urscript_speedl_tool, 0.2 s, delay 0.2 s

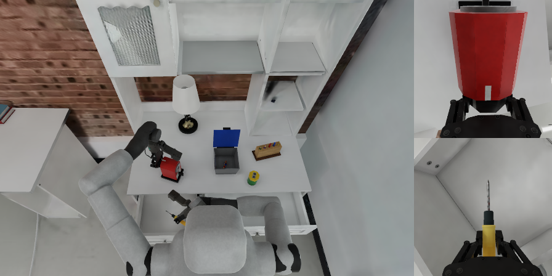R -146 1251 342, -46 89 6, 57 24 78, 20. L -250 1087 594, -3 100 1, -32 0 -95, 50. Camera 1195, 1 82 57, 100 -1 0

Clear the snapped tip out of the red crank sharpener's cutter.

speedl(in_tool([0.000, 0.000, 0.000, 0.00, 0.00, 0.00]), a=5) # right
rq_move(255) # right
speedl(in_tool([-0.003, 0.000, -0.001, 0.00, 0.00, 0.00]), a=5) # left
rq_move(224) # left
